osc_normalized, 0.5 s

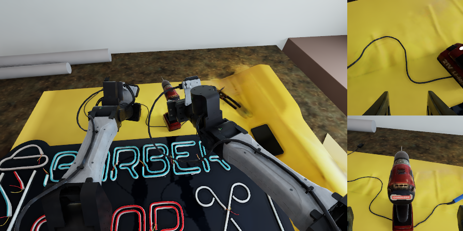R 555 -29 276, 92 21 -34, 23 -97 1, 97. L 626 158 171, 71 -23 -67, -30 -95 1, 36. Camera 115 49 706, 65 -7 -76, -10 -99 0

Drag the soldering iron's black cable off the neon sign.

[0.002, 0.001, 0.006, 0.000, 0.000, 0.000, -1.00, 0.004, 0.001, 0.006, 0.000, 0.000, 0.000, 0.27]
